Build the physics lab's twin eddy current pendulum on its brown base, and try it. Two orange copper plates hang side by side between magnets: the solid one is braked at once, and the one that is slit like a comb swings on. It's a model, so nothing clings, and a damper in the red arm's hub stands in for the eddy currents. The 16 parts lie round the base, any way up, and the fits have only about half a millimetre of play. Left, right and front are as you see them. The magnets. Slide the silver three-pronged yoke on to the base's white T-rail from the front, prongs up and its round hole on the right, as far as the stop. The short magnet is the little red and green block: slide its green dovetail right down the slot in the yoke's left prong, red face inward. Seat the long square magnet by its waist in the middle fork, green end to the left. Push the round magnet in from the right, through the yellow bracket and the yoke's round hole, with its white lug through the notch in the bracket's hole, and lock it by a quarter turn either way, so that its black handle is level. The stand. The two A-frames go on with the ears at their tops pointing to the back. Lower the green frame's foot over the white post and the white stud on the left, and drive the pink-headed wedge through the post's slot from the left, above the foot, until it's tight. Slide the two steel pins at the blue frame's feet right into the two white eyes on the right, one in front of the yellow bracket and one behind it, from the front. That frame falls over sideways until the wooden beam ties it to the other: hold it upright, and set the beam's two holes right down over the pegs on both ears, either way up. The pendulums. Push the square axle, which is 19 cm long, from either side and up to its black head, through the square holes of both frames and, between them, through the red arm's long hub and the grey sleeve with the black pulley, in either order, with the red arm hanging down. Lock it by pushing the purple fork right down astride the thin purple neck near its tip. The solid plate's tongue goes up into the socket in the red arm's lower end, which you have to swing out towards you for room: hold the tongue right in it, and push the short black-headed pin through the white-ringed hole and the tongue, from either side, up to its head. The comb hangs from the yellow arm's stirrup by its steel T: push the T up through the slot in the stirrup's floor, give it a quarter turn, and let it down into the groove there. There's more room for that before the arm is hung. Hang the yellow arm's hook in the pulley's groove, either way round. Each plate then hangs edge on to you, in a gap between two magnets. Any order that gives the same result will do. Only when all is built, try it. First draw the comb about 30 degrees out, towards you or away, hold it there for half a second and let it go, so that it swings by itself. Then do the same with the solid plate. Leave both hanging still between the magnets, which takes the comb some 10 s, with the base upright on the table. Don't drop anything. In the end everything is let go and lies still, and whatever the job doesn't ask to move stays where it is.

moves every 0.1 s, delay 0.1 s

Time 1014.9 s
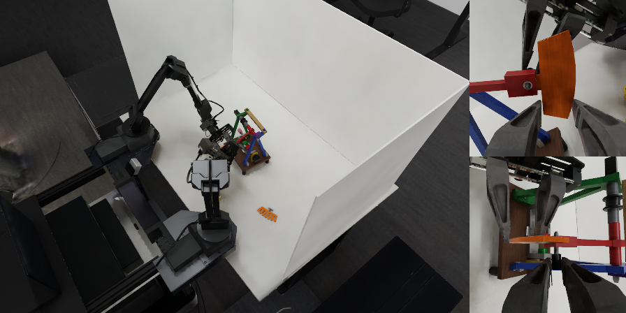C554 R501768449534553578551420532009 L496776451549501413425551458030

R497500506
R498500504
R499500502
hold
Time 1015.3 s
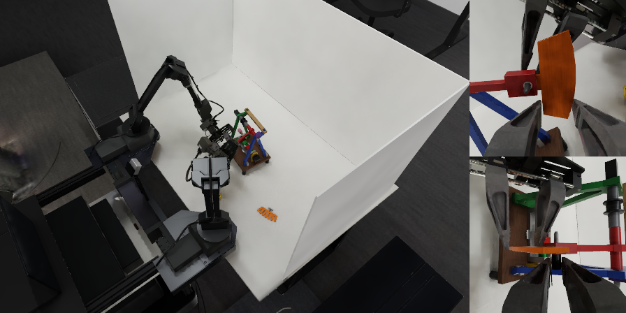C554 R500768451534553578551420532009 L496776451550501413425551458030

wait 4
L500500500500500500514
L499500500500500500510
L500500500500500500508
L498501498
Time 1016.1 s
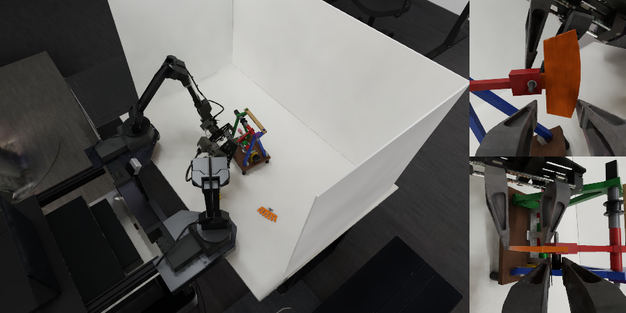C554 R500768451534553578551420532009 L496776452551501414425551457039

L498500498
L498501498
L495501504
L492500510
L490501514
L490501514
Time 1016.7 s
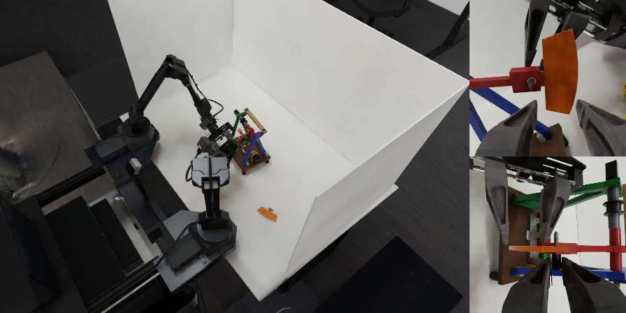C554 R500768451534553578551420532009 L495776454550501413425551457039

L491500510
L491500507
L492500505
L492501506
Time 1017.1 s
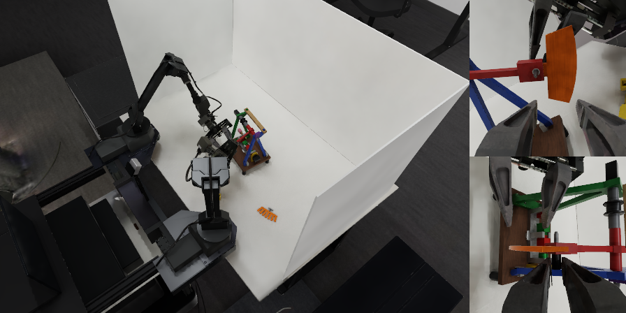C554 R500768451534553578551420532009 L493776458550501414425551457039

L492500506
L492500505
L494501503
L495501500
